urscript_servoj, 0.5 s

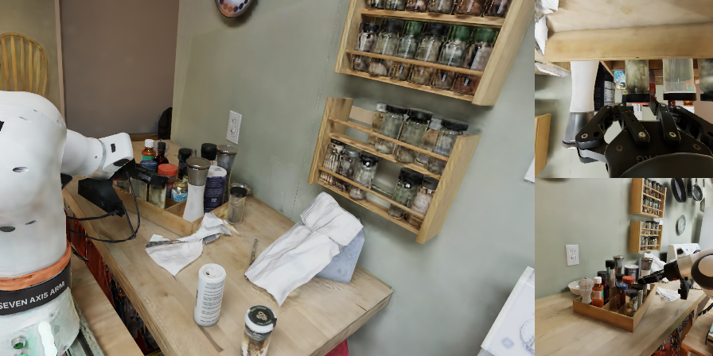R joints -19 -88 120 -154 153 168 -40, 351 273 119, 88 19 -44, -21 98 0, 47. Camera -74 -515 520, 69 62 -37, 71 -68 18
servoj([-0.3329, -1.5294, 2.0876, -2.6899, 2.6686, 2.9250, -0.7009])
rq_move(119)

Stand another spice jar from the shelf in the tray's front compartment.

servoj([-0.3326, -1.5379, 2.0972, -2.6877, 2.6658, 2.9251, -0.6801])
rq_move(234)
